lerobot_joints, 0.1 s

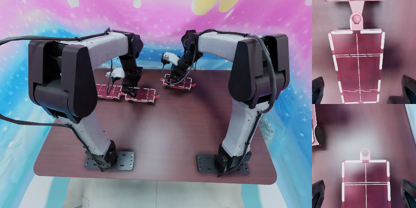R joints 17 118 92 -49 -26 -57, 409 -28 83, 10 48 -87, 98 -21 -1, 97. L joints -14 104 80 -65 0 -99, 322 150 90, 1 0 -100, 100 -9 1, 97. Camera -47 30 575, 50 3 -87, 3 -100 -1
{"right_j1.pos": 17.0, "right_j2.pos": 117.9, "right_j3.pos": 92.3, "right_j4.pos": -49.2, "right_j5.pos": -25.6, "right_j6.pos": -57.0, "right_grip.pos": 99, "left_j1.pos": -13.6, "left_j2.pos": 103.6, "left_j3.pos": 79.5, "left_j4.pos": -65.4, "left_j5.pos": 0.3, "left_j6.pos": -98.9, "left_grip.pos": 99}

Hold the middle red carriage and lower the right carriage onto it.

{"right_j1.pos": 16.0, "right_j2.pos": 118.2, "right_j3.pos": 90.6, "right_j4.pos": -48.3, "right_j5.pos": -26.1, "right_j6.pos": -58.6, "right_grip.pos": 100, "left_j1.pos": -15.0, "left_j2.pos": 103.9, "left_j3.pos": 78.1, "left_j4.pos": -64.3, "left_j5.pos": 0.4, "left_j6.pos": -100.4, "left_grip.pos": 100}
